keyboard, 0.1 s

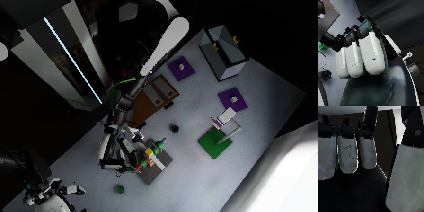R -269 783 -59, 75 63 19, -24 0 97, 44, tips 39 102 69, 40 34 75, 23 74 8, 39 72 -5, 53 72 -17. L -88 718 50, 45 76 -47, -62 -11 -77, 1, tips 32 -87 67, 31 -58 69, 19 -74 9, 32 -73 -5, 47 -73 -20. Camera 857, 0 93 36, 100 0 0

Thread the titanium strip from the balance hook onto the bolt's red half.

R> z4 L> d2 w2 x1
